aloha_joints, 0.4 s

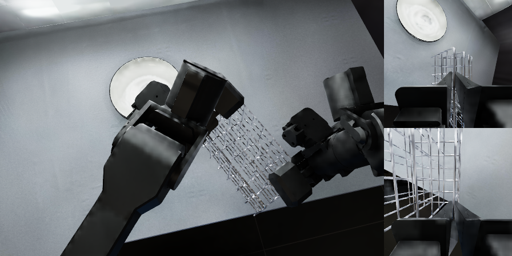R joints -4 82 73 -76 -13 -26, 259 -226 150, 10 22 -97, 40 -90 -17, 1. L joints -42 108 108 -55 -6 -69, 370 -58 216, 49 -29 -82, 35 -80 49, 2. Camera 155 -1 753, 35 -8 -93, -22 -98 0
[-0.733, 1.881, 1.878, -0.967, -0.111, -1.202, 0.02, -0.066, 1.440, 1.281, -1.323, -0.231, -0.451, 0.01]

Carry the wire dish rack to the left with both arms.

[-0.691, 1.815, 1.794, -0.943, -0.101, -1.184, 0.00, 0.017, 1.456, 1.296, -1.307, -0.224, -0.385, 0.00]
